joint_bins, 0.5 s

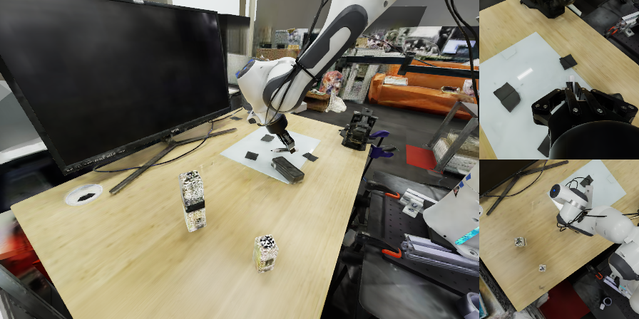R joints 4 30 -1 -112 -24 114 -31, 491 -63 53, -42 -41 -81, -73 68 3, 17. Camera 316 594 424, 44 -71 -56, -83 -55 5

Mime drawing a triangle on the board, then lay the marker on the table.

123 126 128 127 126 129 123 0
